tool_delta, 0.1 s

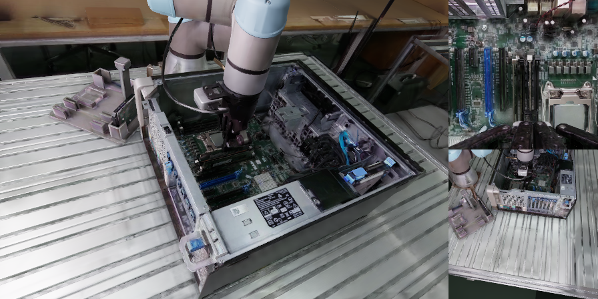R 75 423 389, 0 100 -1, -44 1 90, 1. Camera 494, 12 74 66, 99 -16 0

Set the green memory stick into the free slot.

R500500504500500500499
